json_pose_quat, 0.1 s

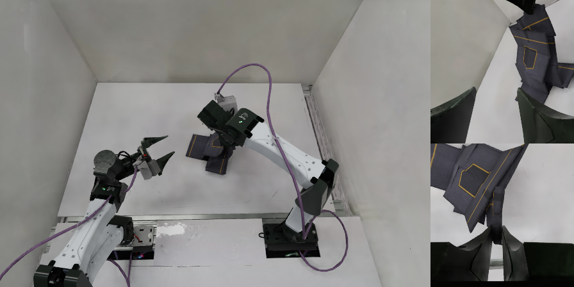R 285 -82 248, 61 -11 -78, 7 -98 20, 12. L 247 137 268, 44 -90 3, -65 -34 -68, 54. Camera -133 8 955, 49 -4 -87, -3 -100 3
{"right": {"position": [0.285, -0.082, 0.248], "rotation": [0.082, 0.942, 0.066, 0.317], "gripper": 0.012}, "left": {"position": [0.247, 0.137, 0.268], "rotation": [0.131, 0.418, -0.557, 0.705], "gripper": 0.054}}

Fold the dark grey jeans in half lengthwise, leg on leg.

{"right": {"position": [0.283, -0.093, 0.267], "rotation": [0.110, 0.915, 0.201, 0.332], "gripper": 0.000}, "left": {"rotation": [0.132, 0.418, -0.557, 0.706], "gripper": 0.055}}
